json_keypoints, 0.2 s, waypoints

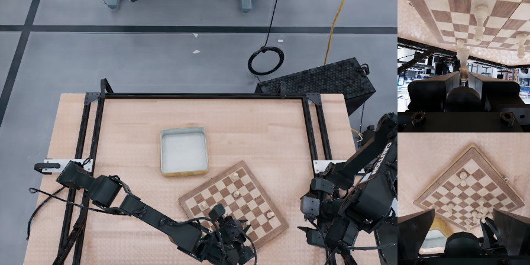R -138 -289 202, 9 37 -93, -98 22 0, 79. L -164 -132 120, 41 -77 -50, 85 52 -11, 13. Camera -246 17 1069, 39 0 -92, 0 -100 0
{"right": {"points": [-148.7, -332.9, 313.4, -89.8, -300.1, 202.4, -186.6, -278.1, 202.0]}, "left": {"points": [-212.8, -39.9, 179.3, -149.9, -123.2, 117.9, -177.7, -140.3, 121.4]}}

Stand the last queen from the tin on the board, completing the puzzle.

{"right": {"points": [-148.8, -332.9, 313.4, -90.0, -300.1, 202.4, -186.9, -278.0, 202.0]}, "left": {"points": [-232.8, -52.4, 160.8, -172.8, -144.2, 110.4, -195.1, -155.9, 111.6]}}
